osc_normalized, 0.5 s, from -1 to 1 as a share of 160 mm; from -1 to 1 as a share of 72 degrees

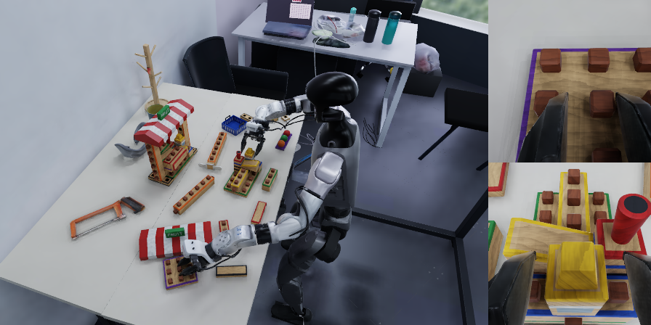R 296 -56 94, 7 87 -49, 100 -9 -2, 49. L 357 440 30, 72 49 -49, 57 -82 0, 26. Camera 13 864 972, 23 -68 -70, -95 -31 0

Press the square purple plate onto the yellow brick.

[0.000, 0.000, 0.000, 0.000, 0.000, 0.000, -0.22, 0.003, -0.002, 0.000, 0.004, 0.002, 0.000, 0.99]
